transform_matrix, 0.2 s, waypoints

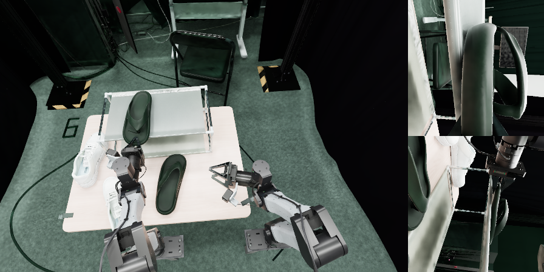R 230 -15 169, 29 95 -10, -5 12 99, 97. L 379 289 208, 99 0 -14, 14 0 99, 15. Camera -89 42 995, 51 -3 -86, -8 -100 -1
right matrix: -0.955 -0.053 0.292 0.230 0.284 0.124 0.951 -0.015 -0.086 0.991 -0.104 0.169; gripper: 0.097
left matrix: 0.004 0.137 0.991 0.379 1.000 0.004 -0.005 0.289 -0.005 0.991 -0.137 0.208; gripper: 0.015

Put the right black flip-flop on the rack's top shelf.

right matrix: -0.958 -0.046 0.283 0.231 0.275 0.126 0.953 -0.011 -0.080 0.991 -0.108 0.168; gripper: 0.098
left matrix: 0.005 0.144 0.990 0.379 1.000 0.006 -0.006 0.289 -0.007 0.990 -0.144 0.205; gripper: 0.054
